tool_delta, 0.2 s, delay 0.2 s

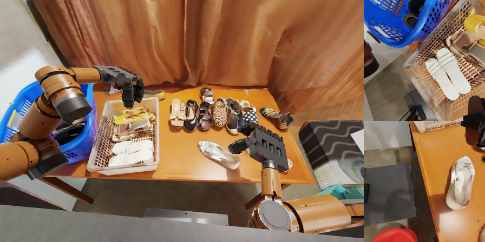R 238 592 355, -52 83 22, -75 -32 -57, 101, tips -94 -62 158, -140 -168 150, -116 -188 147, -37 -90 42, -19 -109 34. L -238 500 523, -6 91 -40, -17 38 91, 78, tips -94 67 155, -123 149 154, -98 168 152, -36 90 43, -18 109 35. Base. Head 4 50. Camera 797, -1 77 64, 100 1 0

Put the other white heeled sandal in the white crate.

done
